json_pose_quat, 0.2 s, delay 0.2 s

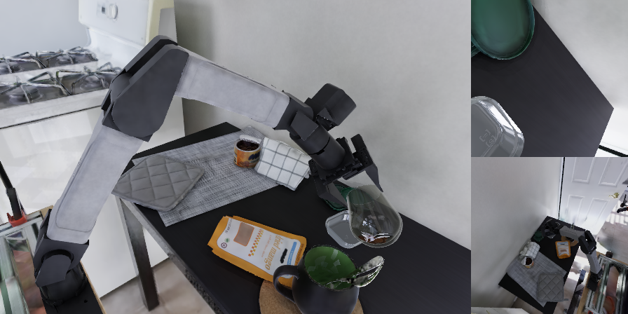R 523 -236 130, 61 -38 -70, 47 -54 70, 70. Camera 29 -422 510, 54 65 -54, 77 -64 2
{"arm": {"position": [0.523, -0.236, 0.130], "rotation": [0.320, 0.848, 0.360, 0.222], "gripper": 0.070}}

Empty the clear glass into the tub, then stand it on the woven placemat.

{"arm": {"position": [0.525, -0.237, 0.100], "rotation": [0.347, 0.800, 0.486, 0.057], "gripper": 0.030}}
